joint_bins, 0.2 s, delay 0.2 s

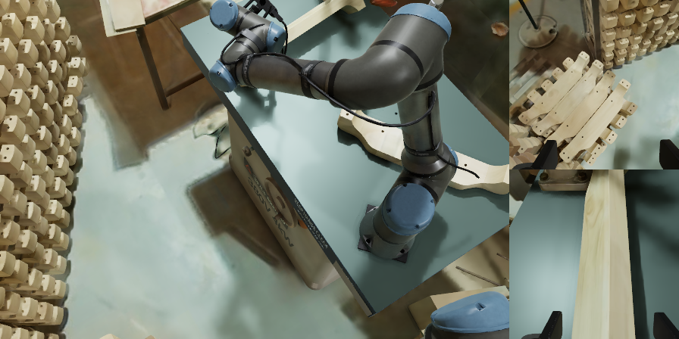R joints -107 -116 -94 -63 52 107, 502 -760 141, -23 -58 -78, -85 52 -14, 80. L joints -46 -53 -109 -84 72 41, 373 357 435, 51 3 -86, 0 -100 -3, 87. Camera 241 174 1240, 13 -40 -91, -95 -31 0

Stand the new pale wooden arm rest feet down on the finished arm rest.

120 139 96 187 124 118 234 128 128 128 128 128 128 254
